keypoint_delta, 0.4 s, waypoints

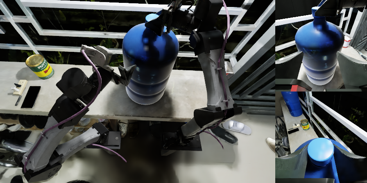R 59 345 513, -86 1 50, 50 2 86, 57. L -44 403 355, 59 -14 79, 80 0 -60, 87. Camera 870, 1 87 49, 100 -2 0

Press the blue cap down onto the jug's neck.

R500516500510504517491507485 L500500500503501498496500503
